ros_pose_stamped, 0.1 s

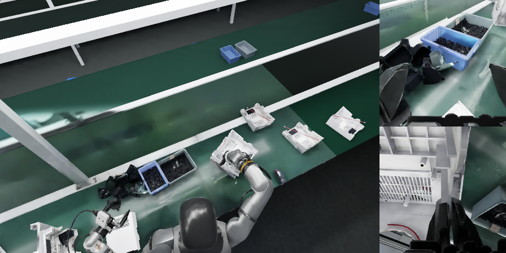R 372 -174 161, 44 12 -89, -68 69 -25, 3. L 163 342 167, 84 -48 -25, -49 -87 2, 82. Camera -104 32 1154, 57 -3 -82, -8 -100 -2
right_pose: {position: {x: 0.3716, y: -0.1736, z: 0.1606}, orientation: {x: -0.390, y: 0.890, z: -0.035, w: 0.234}}
right_gripper: {position: 0.0029}
left_pose: {position: {x: 0.1629, y: 0.3418, z: 0.1667}, orientation: {x: 0.767, y: -0.195, z: 0.588, w: 0.166}}
left_gripper: {position: 0.0818}

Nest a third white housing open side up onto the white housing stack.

right_pose: {position: {x: 0.3717, y: -0.1731, z: 0.1591}, orientation: {x: -0.392, y: 0.888, z: -0.034, w: 0.238}}
right_gripper: {position: 0.0000}
left_pose: {position: {x: 0.1629, y: 0.3417, z: 0.1668}, orientation: {x: 0.767, y: -0.195, z: 0.588, w: 0.166}}
